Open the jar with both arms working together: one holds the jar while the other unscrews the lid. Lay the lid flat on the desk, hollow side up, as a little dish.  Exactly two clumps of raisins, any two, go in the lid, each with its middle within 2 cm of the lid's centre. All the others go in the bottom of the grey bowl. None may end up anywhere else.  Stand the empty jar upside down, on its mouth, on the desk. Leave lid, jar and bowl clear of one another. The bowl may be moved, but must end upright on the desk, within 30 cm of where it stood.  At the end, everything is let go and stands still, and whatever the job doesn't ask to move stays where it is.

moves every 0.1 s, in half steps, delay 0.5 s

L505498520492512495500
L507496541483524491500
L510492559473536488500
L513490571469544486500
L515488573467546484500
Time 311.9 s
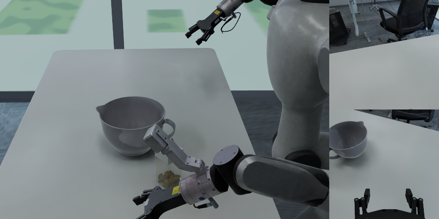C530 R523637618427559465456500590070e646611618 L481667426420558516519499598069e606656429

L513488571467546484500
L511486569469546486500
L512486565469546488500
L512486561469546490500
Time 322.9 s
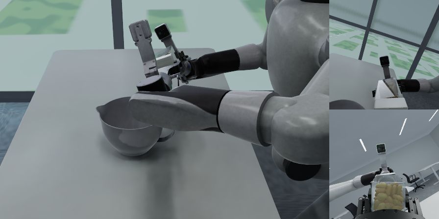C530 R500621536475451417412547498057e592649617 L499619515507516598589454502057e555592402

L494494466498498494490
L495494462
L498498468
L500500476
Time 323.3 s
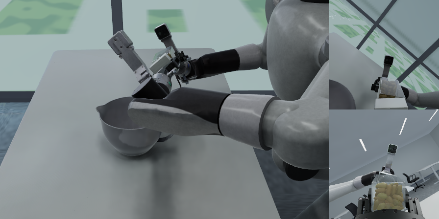C530 R500622536475451417412548498057e592649617 L499618513507516598571430506057e556593401

L501502488
L498502494
L500504496
L502504498
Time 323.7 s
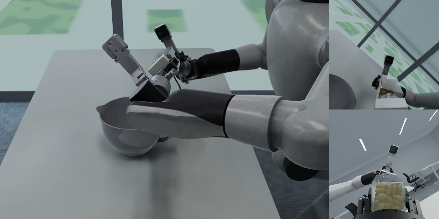C530 R500622536475451416412548498057e592649617 L498617507507516598569428507057e558592399

L502504498
L502504498
hold
hold
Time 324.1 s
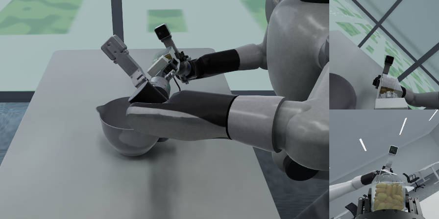C530 R500622536475451416412548498057e592649617 L498616505507516598569428507057e559592399

hold
R487520521508508507490
R475540540515516511490
R462564562525524516490
R455576571531528520490
R451578579531530520490
R453576579531530520490
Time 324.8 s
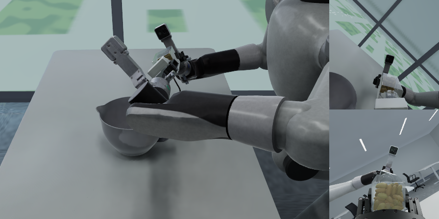C530 R500623537475452416411546501057e592649618 L498617505507517598569428507057e559592399

R459566567527526516490
R466554554521520513490
R482528529510510507490
R493504510
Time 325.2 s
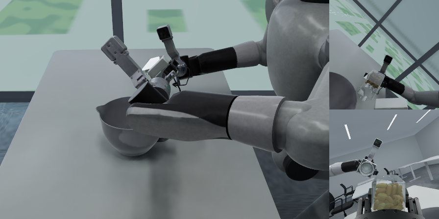C530 R491637551464464414408530526057e592647620 L498617505507517598569428507057e559592399

hold
hold
hold
hold
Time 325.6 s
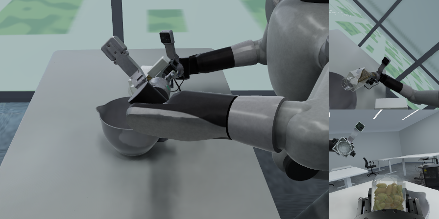C530 R485648561455473415411517542057e591646621 L498617505507517598569428507057e559592399

hold
R493510487510498501490
R486522475518496499490
R480528465528494498490
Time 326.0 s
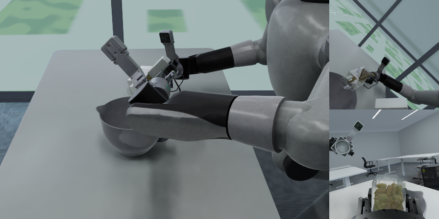C530 R484648562455473415411516543057e590646621 L498617505507517598569428507057e559592399

R477534460534492498490
R480528465536490502490
R482524471536488502490
R486520477534490500490
R487514479532490498490
R491514479530492494490
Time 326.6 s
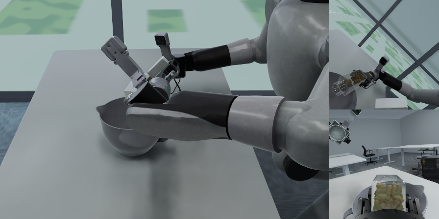C530 R481655555458491410410510542057e586645623 L498617505507517598569428507057e559592399

R491510481526494494490
R495510484524494494490
R495510488524496494490
R495508490522496496490
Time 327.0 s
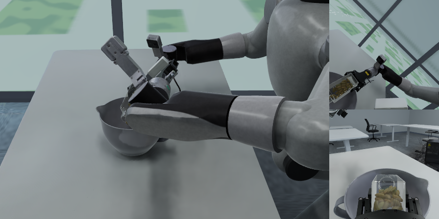C530 R478660551464511408407502537057e579641625 L498617505507517598569428507057e559592399

R495508490520496495490
R497504492518496495490
R497500492518496495490
R497498492518496495490
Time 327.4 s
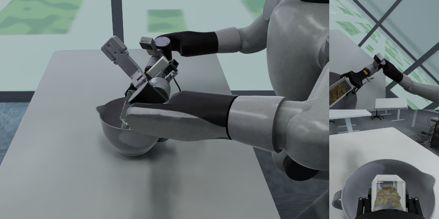C530 R477663547469531410406501533057e574638626 L498617505507517598569428507057e559592399

R497494490516496497490
R497494492518496497490
R497494492518496495490
R495492488518496495490
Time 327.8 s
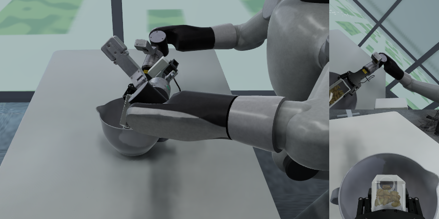C530 R476665545473545415405500531057e569635627 L498617505507517598569428507057e559592399

R495492486518494497490
R495490486518494497490
R495490486520496495490
R495490486522498496490
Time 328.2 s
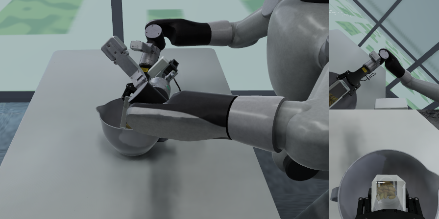C530 R475665544477557421404501529057e564633626 L498617505507517598569428507057e559592399

R495490484522498496490
R495490484524498496490
R493490483524498496490e451456485
R493488483526498496490e449448482
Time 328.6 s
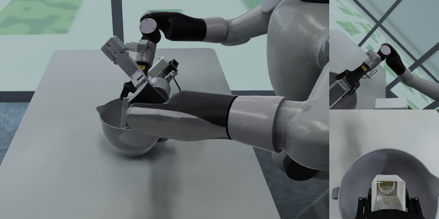C530 R475664542482568429403501526057e557629624 L498617505507517598569428507057e559592399

R491490489530498496490
R493490487524498496490
R495492488520500497490
R494496494512500499490e479466491
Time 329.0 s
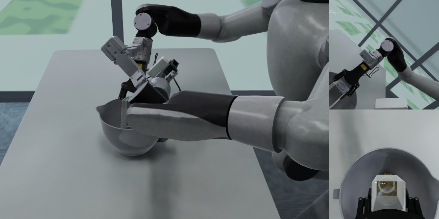C530 R474663539487582444403501525057e547623620 L498617505507517598569428507057e559592399

R498496496e492476501
R495498508
R498502506
R500504504
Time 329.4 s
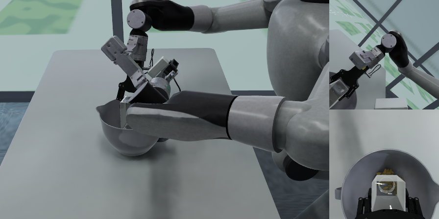C530 R473662537490590458403501525057e539616616 L498617505507517598569428507057e559592399

R500502502
hold
hold
hold
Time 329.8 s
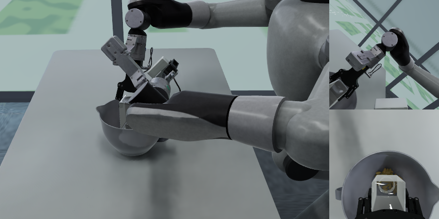C530 R473661536490592461403500525057e537612615 L498617505507517598569428507057e559592399

R499478508496500502490
R501456516492500501490
R500428524490500503490
R500416528488500505490e519454537
R498408534487502507490e523450540
R495410544490504505490
R492424564492510503490
R484440587496520502490
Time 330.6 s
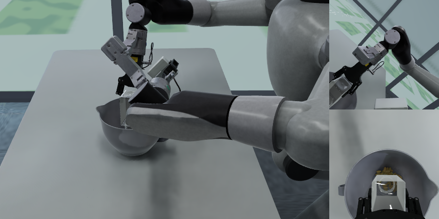C530 R474656538490590458403501524057e538610618 L498617505507517598569428507057e559592399

R478470611502528498490
R474490622508532497490e542464537
R473510626510536495490e540468531
R471516624510536497490
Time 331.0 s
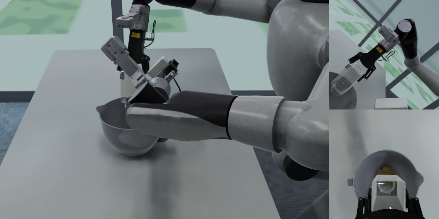C530 R474637547487586450404501527057e544602626 L498617505507517598569428507057e559592399

R479552599508530497490
R485582577506524496490
R495606548504518494490
R498610532502514496490
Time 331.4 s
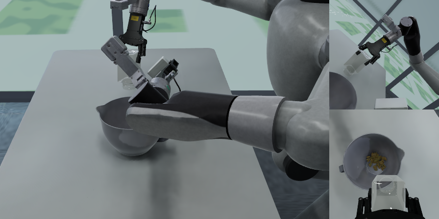C530 R469634571478588458412501548057e551597632 L498617505507517598569428507057e559592399

R503614520502510494490
R503614520502510494490
R501592510502506496490
R504572506
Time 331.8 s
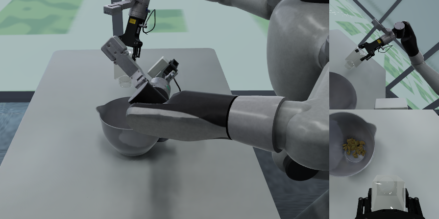C530 R465646587473590466421499562057e556598635 L498617505507517598569428507057e559592399

R502546500500502498490
R502532498
R500520496
R500518496
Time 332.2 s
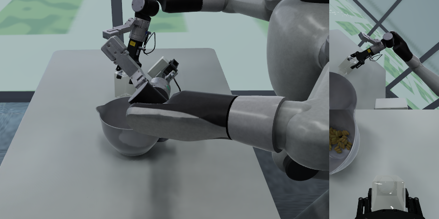C530 R464667592472591470427499568057e558605635 L498617505507517598569428507057e559592399

R500510498
R500504496
hold
hold
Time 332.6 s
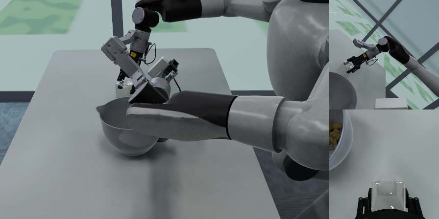C530 R464676593472592471428500569057e558608635 L498617505507517598569428507057e559592399

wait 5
R502502500500500500514
R502502500500500500513
R502502500500500500511
R498496500
R498496502
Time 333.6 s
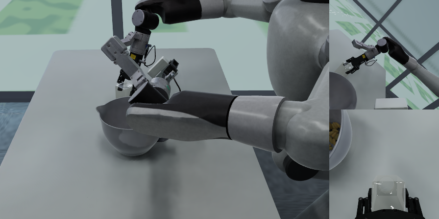C530 R464678592472592471428500569057e557608634 L498617505507517598569428507057e559592399

hold
hold
hold
hold
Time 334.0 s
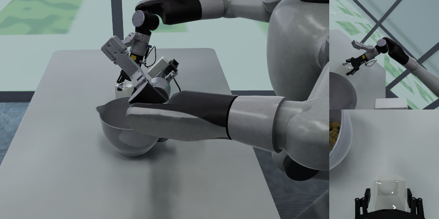C530 R464678592472592471428500569068e558608634 L498617505507517598569428507057e560592398

R500480500 L502504504501492514490
R502460500 L505506508502486528490
R502440500498500500500 L511510509503482538490
R504428498496498500500 L511512509505478544490
R518426471486496495500 L515514509505476544490
R532430446477494490500 L515514511505476544490
R541430427467490486500 L517514513505476544490
R546430419463488485500 L517516513505476544490
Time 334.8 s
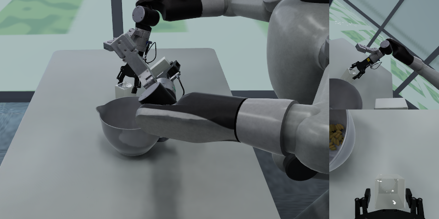C530 R465671592473592470427501569068e558606635 L499618506494516599581443514057e565593396

R550432411461488483500 L517518511505478544490e520532497
R554436407459488481500 L517518511505478542490e510536501
R557442404457488481500 L515516513507476543490
R559448400457486481500 L519516515505478544490
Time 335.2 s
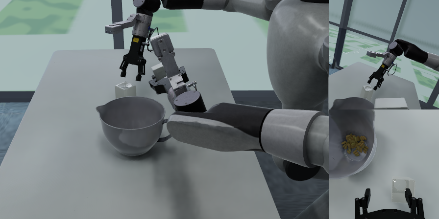C530 R470658583480588457425514565068e558603636 L500620508474508596592470527057e573596392

R561452398457486479500 L519518515505478542490
R563456396457486479500 L517518515507478543490
R563462396455486479500 L517520515507478543490
R565464396455484477500e489532485 L515520515505478542490
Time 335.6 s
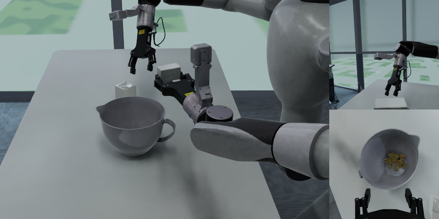C530 R481643564495572431424542549068e558604636 L501622509457493590590503544057e576601392

R556472412463486479500e489526485 L511516513506480536490
R545478427471490486500 L507514513504482530490e500564530
R527490460482494493500 L505510508503490516490e505540518
R511502487494496496500 L500506502
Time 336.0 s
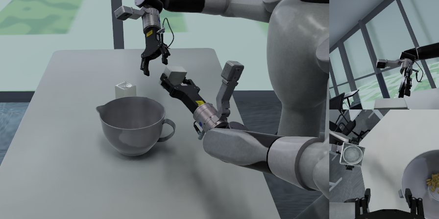C530 R494631543511545412427564524068e557609634 L504624512448472581574532559057e572610395

hold
hold
hold
hold
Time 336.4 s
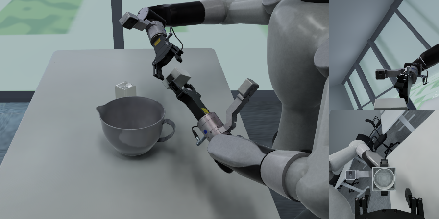C530 R503625527522520405435576501068e555614631 L507626514447457573555547569057e570621401

R507508478
R513512459500500502500
R517508451
R515506453
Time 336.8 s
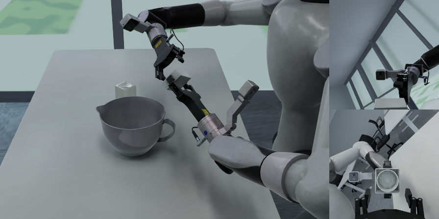C530 R504625526524518405435576499068e555615631 L506627514447456572554547569057e570623401

R513504461
R512504469
R505502484
R502498494e496494500
hold
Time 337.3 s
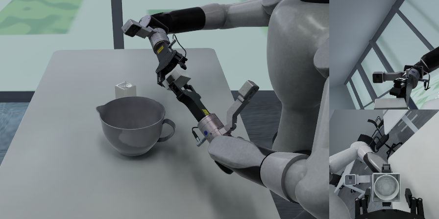C530 R506627518523519405435576499068e554618629 L506627514446456572554547569057e570623402

hold
hold
hold
R500500502500500500460
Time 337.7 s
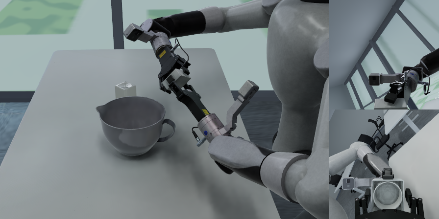C530 R508628513524518405435576499068e552619627 L506627514446456572554547569057e570623402

R500500500500500500460
R500500500500500500460
R500500500500500500460
R500500500500500500460
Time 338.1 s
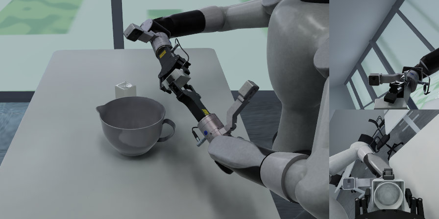C530 R508628513524519405435576499068e552619627 L506627514446456572554547570057e570623402

hold
hold
hold
hold
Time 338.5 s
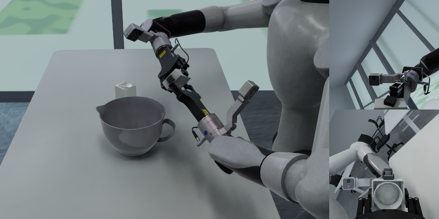C530 R508628513524519405435576499057e552619627 L506627514446456572554547570057e570623402

L500500500500500500514
L500500500500500500513
L500500500500500500511
hold
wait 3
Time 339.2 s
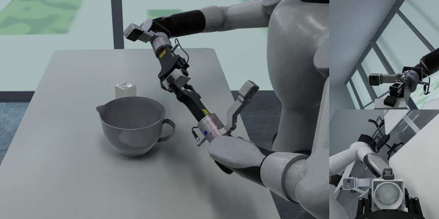C530 R508628513524519405435576499057e552619627 L506627514446456572554547570061e570623402

L511508485
L520516471
L520518447496504496500
L517512431493508491500
R504526496511500509490 L502498410487510487500
R507552492523500518490 L495484399485512485500
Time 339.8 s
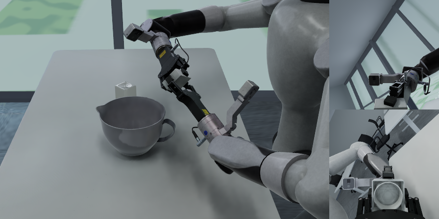C530 R508628513524519405435576499057e552619627 L507627514447455572554547570068e571622401

R513574489534500524490e494486502 L487474391485512487500
R515588487542500529490e492488499 L487474393485512487500
R519596487544498531490 L486478407487510489500
R521600485542498531490 L489480421488508493500
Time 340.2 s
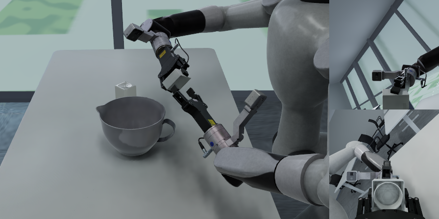C530 R508629513523521405434575500057e552618627 L510629502448460575560546566068e578615395

R523604484542498531490 L493488457492504497500
R523610484542498529490 L495496486
R525616482542496529490
R527622480542496529490
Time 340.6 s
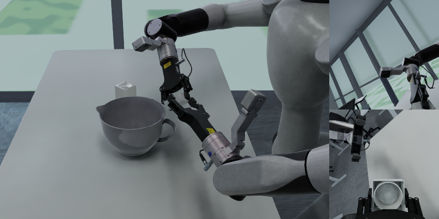C530 R509649511513553416420555522057e551617626 L508625480453475585573543553068e591598388

R527610480536498525490
R527598480531498518490
R521572483519496511490e481516463
R517550487510498505490e479494481
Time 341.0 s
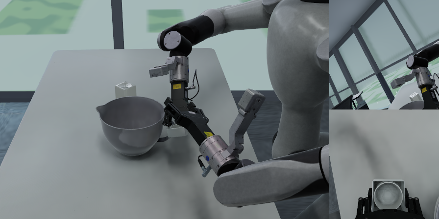C530 R510669510499576435411528535057e548621622 L508623475454478586574544551068e595595387

R498528500504500504490
R502522498
R500520500
R500518500e484482497
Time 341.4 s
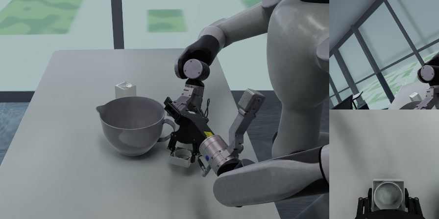C530 R515693507485589457408502538057e545630612 L508623475454478586574544550068e595595387

R502510498e484482497
R498502504
hold
hold
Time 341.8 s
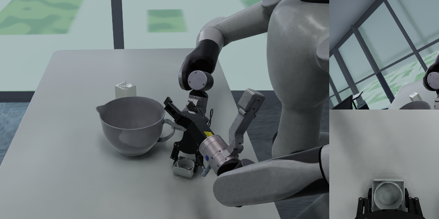C530 R514697506483589459408500539057e543629610 L508623475454478586574544550068e595595387

hold
hold
R500502502502500500514
R500502502502500500513
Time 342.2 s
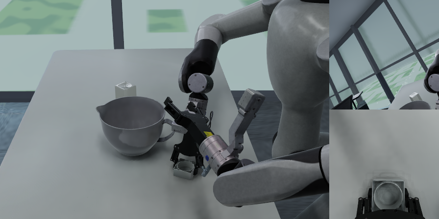C530 R515699506483589458408500539057e541627610 L508623475454478586574544550068e595595387

R500502500500500500511
R500500496
hold
hold
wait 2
